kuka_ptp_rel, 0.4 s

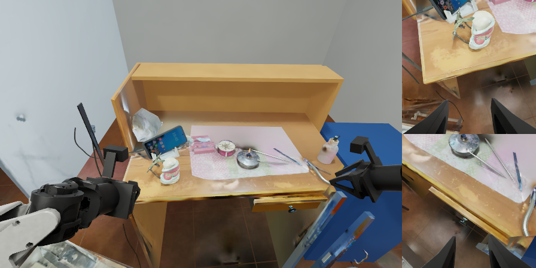R joints 10 -70 -7 124 -60 -52 16, 512 -316 147, 56 44 -70, 63 -78 1, 34. L joints 14 76 -21 -143 114 36 -59, 452 236 171, 69 -14 -71, -20 -98 0, 43. Torso joints -438. Base. Camera 155 61 577, 79 0 -61, 0 -100 0

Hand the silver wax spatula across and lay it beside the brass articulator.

R: GRIP(33.9)
L: GRIP(44.2)
SET_base({forward 20.4, left -4.1, turn_left 0.00})
